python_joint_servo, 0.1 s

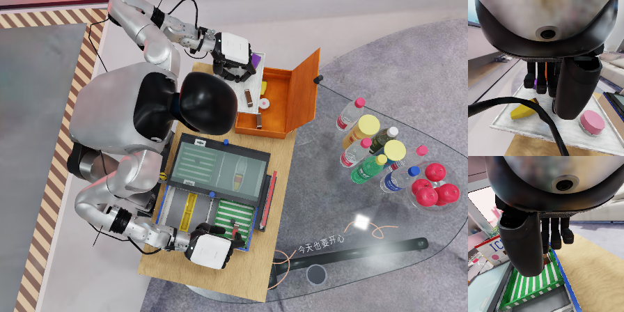R joints 4 -26 -32 -28 -30 -6 5, 210 -220 264, 25 49 -83, 96 -24 15, 28, tips 6 92 209, -10 168 199, -14 78 131, -32 79 122, -52 87 115. L joints 28 41 27 -38 24 5 9, 154 265 290, 7 -50 -86, -100 -7 -4, 15, tips -58 -102 196, -70 -160 185, -50 -79 119, -66 -79 108, -83 -83 96. Camera 234 -315 1457, -4 27 -96, 99 16 0
right.servo_j([0.065, -0.447, -0.564, -0.488, -0.525, -0.108, 0.094])
right.gripper.move(0.028)
right.move_thumb(0.006, 0.092, 0.209)
right.move_index(-0.010, 0.168, 0.199)
right.move_middle(-0.014, 0.078, 0.131)
right.move_ring(-0.032, 0.079, 0.122)
right.move_little(-0.052, 0.087, 0.115)
left.servo_j([0.483, 0.710, 0.465, -0.670, 0.421, 0.088, 0.152])
left.gripper.move(0.015)
left.move_thumb(-0.058, -0.102, 0.196)
left.move_index(-0.070, -0.160, 0.185)
left.move_middle(-0.050, -0.079, 0.119)
left.move_ring(-0.066, -0.079, 0.108)
left.move_little(-0.083, -0.083, 0.096)

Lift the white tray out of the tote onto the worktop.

right.gripper.move(0.036)
right.move_thumb(0.006, 0.093, 0.209)
right.move_little(-0.051, 0.087, 0.115)
left.servo_j([0.655, 0.582, 0.451, -0.675, 0.502, -0.072, 0.292])
left.gripper.move(0.000)
left.move_thumb(-0.058, -0.101, 0.196)
